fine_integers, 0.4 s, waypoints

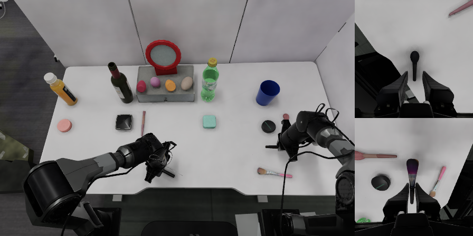R 263 -329 61, 1 0 -100, -100 1 -1, 14. L 185 113 60, 0 0 -100, 90 -44 0, 35. Camera 0 9 854, 43 5 -90, 2 -100 -5
26315,-32945,6085,-22020,22297,-57,1380,18469,11293,6028,26651,16617,-56,3530

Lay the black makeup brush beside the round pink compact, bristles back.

31664,-24639,5715,-29213,11917,333,952,18416,11353,1263,26614,16586,-18,3570
